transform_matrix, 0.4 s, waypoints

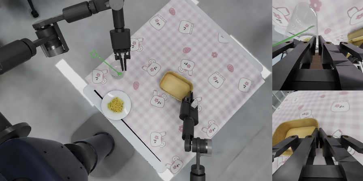R 635 -165 43, 65 33 -68, 26 -94 -21, 3. L 484 166 97, -45 -54 -71, 77 -64 0, 6. Camera 332 -73 1153, 11 11 -99, 71 -70 0
right matrix: 0.713 0.261 0.651 0.635 0.041 -0.942 0.334 -0.165 0.700 -0.212 -0.682 0.043; gripper: 0.003
left matrix: 0.451 0.771 -0.450 0.484 0.545 -0.637 -0.545 0.166 -0.707 0.000 -0.707 0.097; gripper: 0.006

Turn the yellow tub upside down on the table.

right matrix: 0.714 0.262 0.649 0.634 0.042 -0.942 0.334 -0.164 0.699 -0.211 -0.683 0.095; gripper: 0.001
left gripper: 0.000
